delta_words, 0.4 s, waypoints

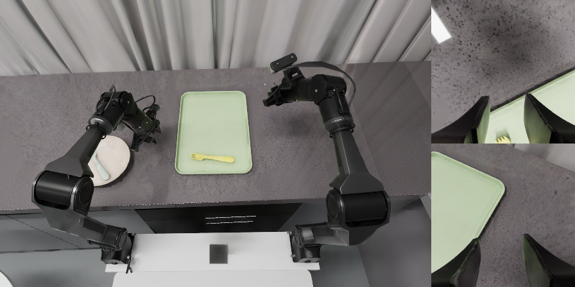R 176 577 553, -29 71 64, 87 -8 49, 36. L -209 715 487, 22 96 17, 38 -25 89, 30. Camera 798, -1 84 54, 100 1 0

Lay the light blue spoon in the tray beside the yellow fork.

R right 0 open 1 L left 164 down 5 near 41 tipaway 4 cw 19 tipleft 18 open 1
